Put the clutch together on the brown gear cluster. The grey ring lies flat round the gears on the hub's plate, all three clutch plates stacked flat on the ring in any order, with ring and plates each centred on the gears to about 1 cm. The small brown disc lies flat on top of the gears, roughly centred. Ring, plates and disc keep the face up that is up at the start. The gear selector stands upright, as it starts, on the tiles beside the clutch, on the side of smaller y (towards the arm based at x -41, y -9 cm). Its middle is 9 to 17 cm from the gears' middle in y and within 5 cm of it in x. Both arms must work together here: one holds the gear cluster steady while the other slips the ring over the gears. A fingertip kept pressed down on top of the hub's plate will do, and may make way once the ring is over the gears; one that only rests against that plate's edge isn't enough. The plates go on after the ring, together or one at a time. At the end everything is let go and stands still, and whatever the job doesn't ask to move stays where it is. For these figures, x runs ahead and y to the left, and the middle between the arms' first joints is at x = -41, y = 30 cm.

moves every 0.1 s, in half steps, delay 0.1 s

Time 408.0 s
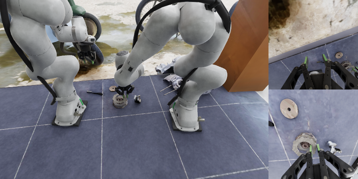C544 R487682423501600500598499521022e554534379 L411657492500600500600500491062e412528391

hold
hold
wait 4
R496504499503500486490
R494510498507500473490
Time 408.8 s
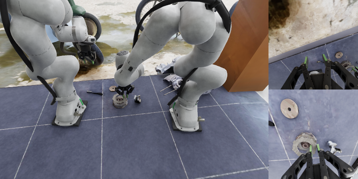C544 R487682422501600500598499521022e554535378 L411657492500600500600500491062e412528392

R491512501509500467490
R491510501507500473490
R499502504501502486490
R500498504
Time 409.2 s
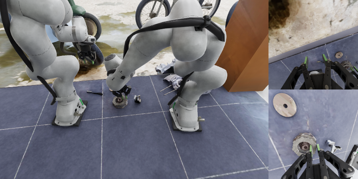C544 R486684422520598504596480521022e547542368 L411657492500600500600500491062e412528392

hold
hold
hold
hold
